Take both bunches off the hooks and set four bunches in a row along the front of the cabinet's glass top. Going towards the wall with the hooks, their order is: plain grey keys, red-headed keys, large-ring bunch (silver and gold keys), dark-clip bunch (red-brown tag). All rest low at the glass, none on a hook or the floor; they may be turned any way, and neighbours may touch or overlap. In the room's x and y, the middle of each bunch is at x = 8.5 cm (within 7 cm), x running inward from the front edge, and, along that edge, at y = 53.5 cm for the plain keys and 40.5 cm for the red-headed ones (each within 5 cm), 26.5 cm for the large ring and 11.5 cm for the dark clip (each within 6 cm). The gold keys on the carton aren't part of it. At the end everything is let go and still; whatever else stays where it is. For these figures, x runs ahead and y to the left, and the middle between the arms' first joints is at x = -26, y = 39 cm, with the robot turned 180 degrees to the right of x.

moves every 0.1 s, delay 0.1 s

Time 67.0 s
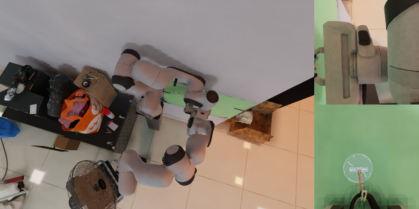C573 R582807350528500596596500472039e526723232 L568771317499600502471501404078e458685349

R501500499500500500495
R500500500500500500495
R500500500500500500495
R500500500500500500495
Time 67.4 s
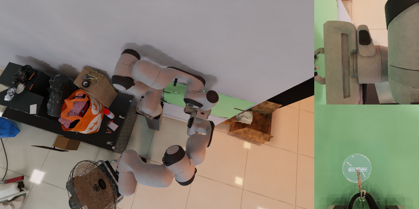C573 R582807350528500596596500472031e526723232 L568771317499600502471501404078e458685349

R500500500500500500495
R500500500500500500495
R500500500500500500495
R500500500500500500508
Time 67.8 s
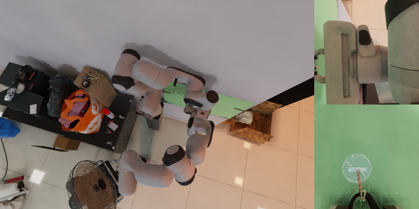C573 R582807350528500596596500472029e526723232 L568771317499600502471501404078e458685349

hold
hold
hold
R500495499
R499491499
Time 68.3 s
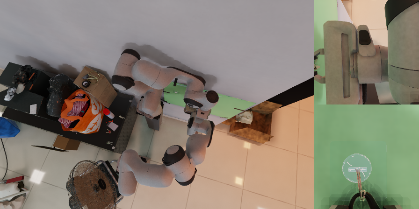C573 R582807350528500596596500472029e526722232 L568771317499600502471501404078e458685349

R499489497
R498491496
R497495491
R495497487
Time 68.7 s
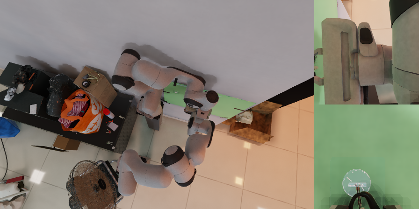C573 R582803348528500596596500472029e525719231 L568771317499600502471501404078e458685349

R493498477
R491499470
R487505467495497501500
R483511469491495503500
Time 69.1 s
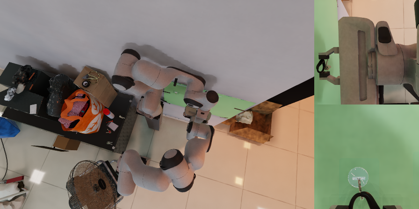C573 R579804339528502596596500472029e522715226 L568771317499600502471501404078e458685349

R484512473489494504500
R484513473489494503500
R484515471488493503500
R485513471489494504500
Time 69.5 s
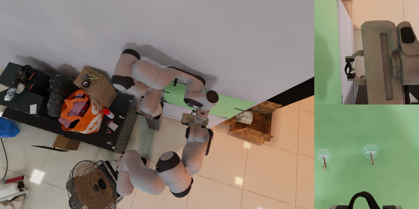C573 R573809327520519596598501480029e518708223 L568771317499600502471501404078e458685349

R485512472489494504500
R484514471489493503500
R484514472489493503500
R485513472489494504500
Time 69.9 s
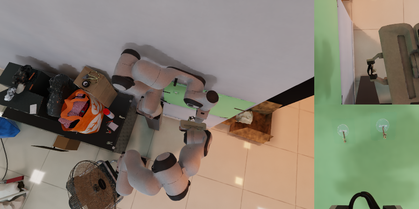C573 R566815315510535593599503488029e513703222 L568771317499600502471501404078e458685349

R483513472488494504500
R482512474489494503500
R481512475489494503500
R478513475488493504500
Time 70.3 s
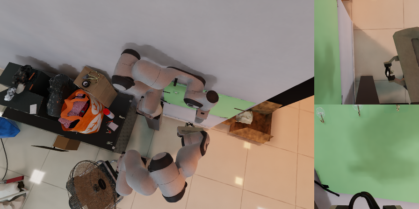C573 R559821303501550586600507495029e508699222 L568771317499600502471501404078e458685349

R479512477488493504500
R477511479488494503500
R475511478488494503500
R473511479488494503500
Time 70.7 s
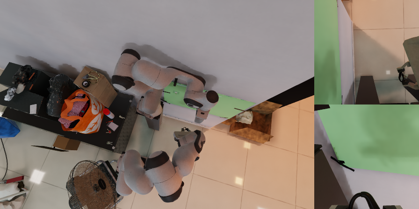C573 R550826294491564576599512502029e504695223 L568771317499600502471501404078e458685349

R474509482489494503500
R472510484488494503500
R469510484488494503500
R469508485488494503500
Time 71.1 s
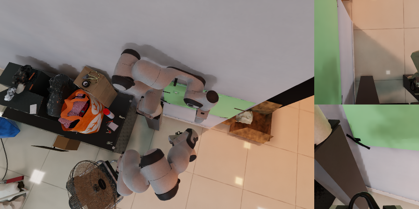C573 R539830286482576563598517508029e499692226 L568771317499600502471501404078e458685349

R468508486488494503500
R468509487488494503500
R468510488488494502500
R468510488488494502500
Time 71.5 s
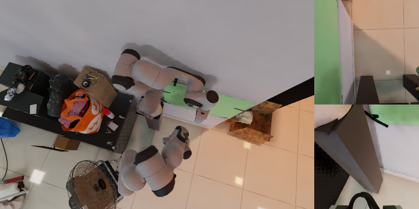C573 R525834280474584548597523512029e494689230 L568771317499600502471501404078e458685349

R467510488488495502500
R467510490488495502500
R468511490487494502500
R468512490487494502500
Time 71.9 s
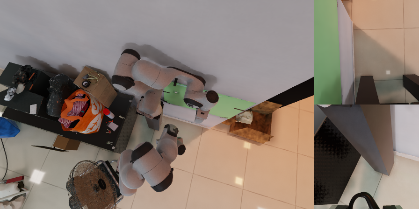C573 R512838276468590530595528515029e492688234 L568771317499600502471501404078e458685349

R468512491488494502500
R468513492488494502500
R469513493488494502500
R469513495488494501500
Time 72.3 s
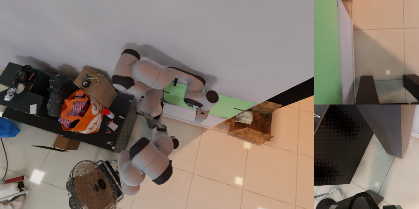C573 R498843272464592511592534517029e490689241 L568771317499600502471501404078e458685349

R468512496488494501500
R467513497488494500500
R467512500490493499500
R467512502491493499500
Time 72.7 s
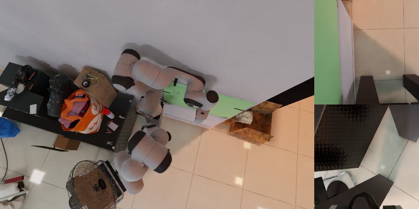C573 R484848271462592493590538519029e488692250 L568771317499600502471501404078e458685349

R467511503491494499500
R468510506492494498500
R468510510493493497500
R468510511494493497500
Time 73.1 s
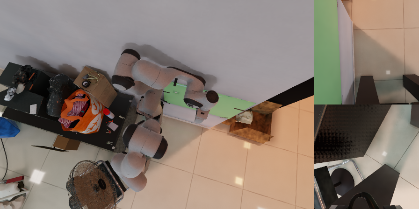C573 R471851273466591478589539522029e482695262 L568771317499600502471501404078e458685349

R469509513495493496500
R470508515497493496500
R471508516497493495500
R471510516497493495500e464509520
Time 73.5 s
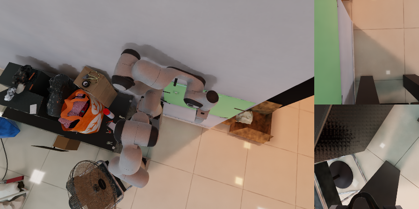C573 R458854279473592470589535529029e470698271 L568771317499600502471501404078e458685349

R471511516498493495500
R470510516499494495500
R471511515500494494500
R473513516501493494500
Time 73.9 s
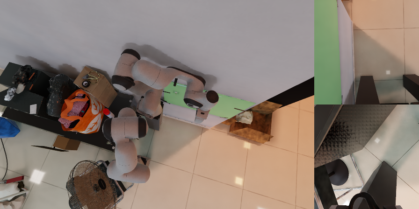C573 R445858285483593466588529537029e456701277 L568771317499600502471501404078e458685349

R472514517502493494500
R473515517503494493500
R474515517504493493500
R473516516505493493500
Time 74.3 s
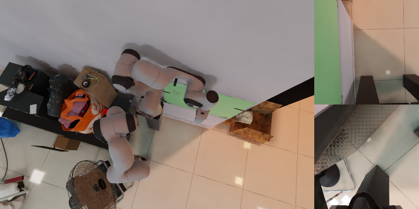C573 R434863293495595469587520546029e442706280 L568771317499600502471501404078e458685349

R477515520505494494500
R481515525505493495500
R484514525504494496500
R490510515502496498500
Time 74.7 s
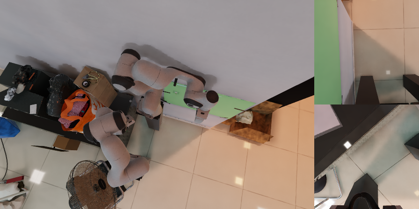C573 R424868302505597477583509555029e428712281 L568771317499600502471501404078e458685349

R495507512502497499500
R498505514502497500500e493507501
R497506516502496500500e492508502
R495507511501497500500
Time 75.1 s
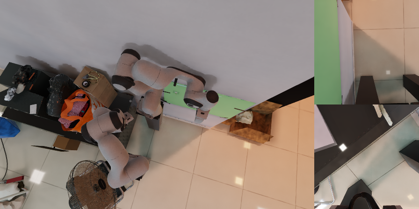C573 R422871309507598481581506559029e424715282 L568771317499600502471501404078e458685349

R497505508
R500504507500498500500
R499504506
R498504506500498500500
